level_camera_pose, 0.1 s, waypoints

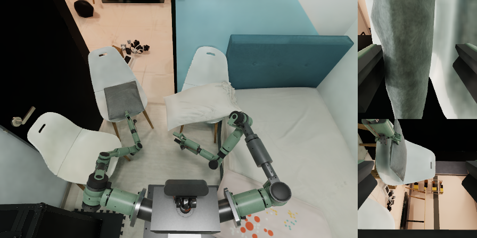R -40 1139 614, -82 7 57, -6 -100 4, 74. L -456 1325 934, -41 -3 91, -1 100 3, 59. Camera 1353, -1 83 55, 100 1 0
R490785404418507557494400504074 L386831484459497591499600503059

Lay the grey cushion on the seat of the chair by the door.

R490785404418508557494400504075 L386838485458497591499600503018
